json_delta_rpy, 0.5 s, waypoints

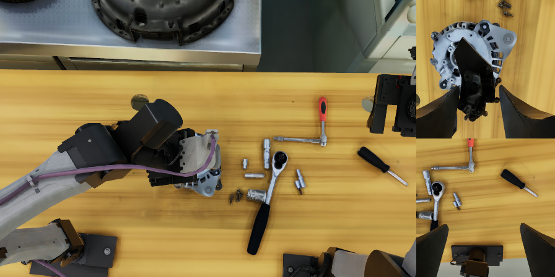R 282 -350 307, 47 0 -88, 1 -100 0, 87. L 187 53 209, 16 -56 -81, -99 -14 -9, 48. Camera 1 -24 956, 32 3 -95, 10 -100 0

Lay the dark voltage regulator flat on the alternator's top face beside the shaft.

{"right": {"position": {"x": 0.0, "y": 0.0, "z": 0.1}}, "left": {"position": {"x": 0.8, "y": -10.0, "z": -47.0}, "rotation": {"roll": -1.1, "pitch": 3.4, "yaw": 11.4}, "grip": 0.06}}
